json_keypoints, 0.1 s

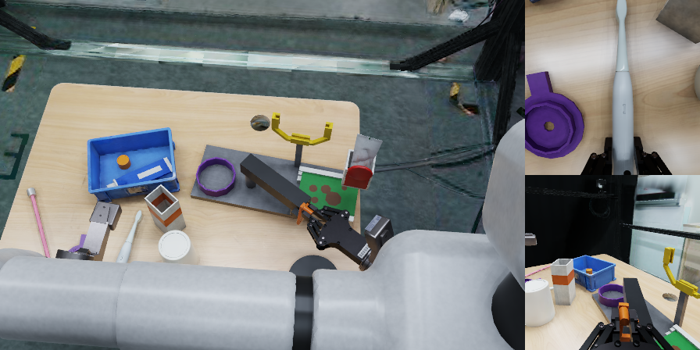R 319 172 155, 59 81 -1, 81 -59 0, 11. L 196 563 14, 30 -3 -95, -11 -99 0, 24. Camera -147 225 1115, 49 4 -87, 8 -100 0
{"right": {"points": [248.9, 75.2, 155.6, 306.6, 181.5, 154.8, 331.8, 163.3, 154.8]}, "left": {"points": [159.5, 567.0, 128.0, 193.4, 541.5, 13.6, 198.2, 585.2, 13.7]}}

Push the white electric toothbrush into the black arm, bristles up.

{"right": {"points": [248.8, 75.2, 155.6, 311.1, 178.3, 154.8, 327.3, 166.5, 154.8]}, "left": {"points": [163.1, 565.1, 127.6, 199.4, 551.0, 13.7, 201.7, 571.2, 13.7]}}
